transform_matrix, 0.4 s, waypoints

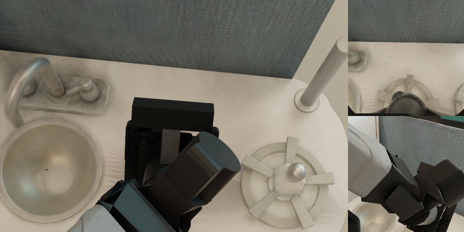R 191 -100 66, 68 1 -73, -1 -100 -2, 61. Camera 13 -119 823, 32 2 -95, 7 -100 0
matrix: 0.729 -0.009 0.684 0.191 -0.022 -1.000 0.010 -0.100 0.684 -0.022 -0.729 0.066; gripper: 0.061

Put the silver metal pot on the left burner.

matrix: 0.725 -0.011 0.689 0.194 -0.016 -1.000 0.002 -0.101 0.689 -0.012 -0.725 0.058; gripper: 0.053
